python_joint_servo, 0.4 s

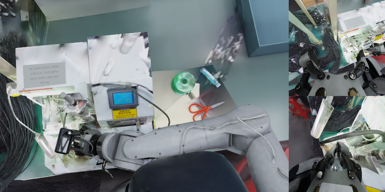R joints -27 -84 -4 -96 -35 25 32, 303 254 184, 30 77 -56, 93 -36 1, 0. L joints 103 -53 -146 -119 11 -32 -79, 354 454 360, 76 -31 -57, -37 -93 1, 121. Camera 186 39 1286, 19 -3 -98, -16 -99 0
right.servo_j([-0.464, -1.471, -0.078, -1.684, -0.612, 0.434, 0.567])
right.gripper.move(0.000)
left.servo_j([1.789, -0.933, -2.540, -2.082, 0.192, -0.564, -1.376])
left.gripper.move(0.121)

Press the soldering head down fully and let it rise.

right.servo_j([-0.473, -1.474, -0.084, -1.669, -0.610, 0.428, 0.569])
